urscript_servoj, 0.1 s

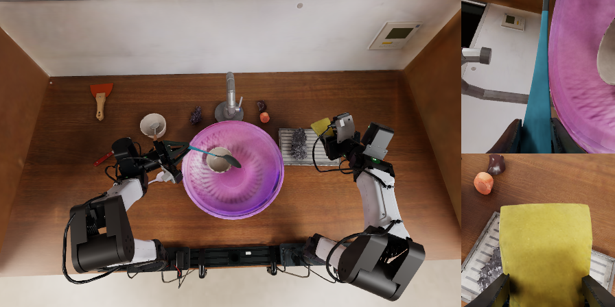R joints -23 79 50 -19 -28 -33, 367 -319 173, 73 21 -65, 33 -94 6, 43. L joints 11 91 32 33 74 103, 338 151 169, 43 -90 -12, -26 0 -97, 20. Camera 28 25 915, 36 -2 -93, -3 -100 1
servoj([-0.3983, 1.3763, 0.8786, -0.3382, -0.4970, -0.5758]) # right
rq_move(140) # right
servoj([0.1884, 1.5815, 0.5640, 0.5790, 1.2919, 1.8043]) # left
rq_move(200) # left

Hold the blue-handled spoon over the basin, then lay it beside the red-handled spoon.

servoj([-0.4158, 1.4776, 0.7471, -0.1301, -0.4275, -0.4584]) # right
rq_move(168) # right
rq_move(235) # left
